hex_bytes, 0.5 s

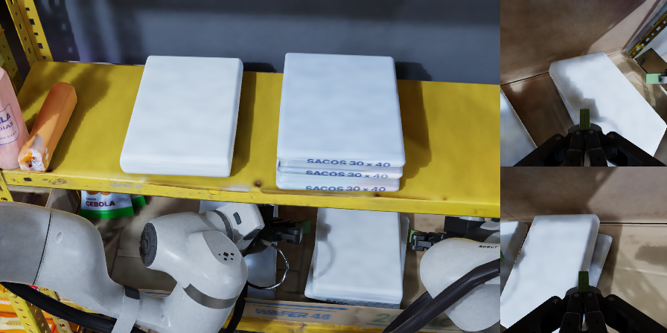R 295 981 707, -36 65 67, 93 34 17, 0. L 88 990 740, 75 48 45, 65 -44 -62, 0. Camera 1078, -1 74 67, 100 1 0

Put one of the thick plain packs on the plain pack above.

80980380B800800800FEB7F77F88168047F7805FF5
